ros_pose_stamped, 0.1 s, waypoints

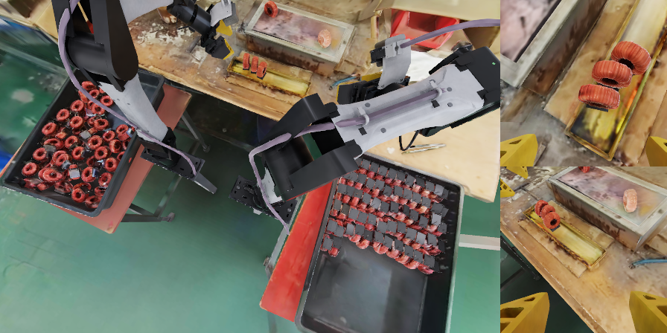R 289 -257 264, 58 61 -54, 71 -71 -4, 54. L 400 124 139, 36 -59 -72, -88 -48 -4, 72. Camera -77 -168 654, 23 12 -96, 41 -91 -1
right_pose: {position: {x: 0.2888, y: -0.2568, z: 0.2641}, orientation: {x: -0.814, y: -0.327, z: -0.437, w: 0.199}}
right_gripper: {position: 0.0539}
left_pose: {position: {x: 0.4002, y: 0.1244, z: 0.1395}, orientation: {x: 0.796, y: -0.478, z: 0.328, w: 0.173}}
left_gripper: {position: 0.0722}

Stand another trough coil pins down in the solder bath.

right_pose: {position: {x: 0.2901, y: -0.2591, z: 0.2658}, orientation: {x: -0.802, y: -0.334, z: -0.454, w: 0.197}}
right_gripper: {position: 0.0536}
left_pose: {position: {x: 0.4001, y: 0.1070, z: 0.0984}, orientation: {x: 0.791, y: -0.480, z: 0.316, w: 0.211}}
left_gripper: {position: 0.0726}
